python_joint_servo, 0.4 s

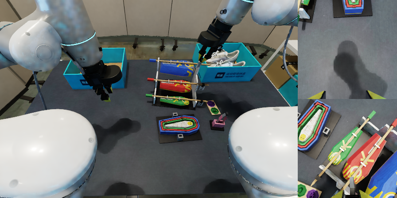R joints -115 86 1 108 -57 15 -13, 706 -244 319, 0 20 -98, 84 53 11, 17. L joints 110 100 -3 134 66 11 -33, 526 204 267, -2 -15 -99, -100 1 2, 48. Camera 141 35 736, 61 -2 -79, -3 -100 0
right.servo_j([-2.009, 1.509, 0.017, 1.888, -1.003, 0.255, -0.228])
right.gripper.move(0.017)
left.servo_j([1.915, 1.743, -0.053, 2.342, 1.151, 0.184, -0.577])
left.gripper.move(0.048)

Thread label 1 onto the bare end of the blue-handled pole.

right.servo_j([-2.129, 1.415, -0.054, 1.589, -1.017, 0.169, 0.109])
right.gripper.move(0.000)
left.servo_j([1.998, 1.802, -0.095, 2.375, 1.180, 0.131, -0.574])
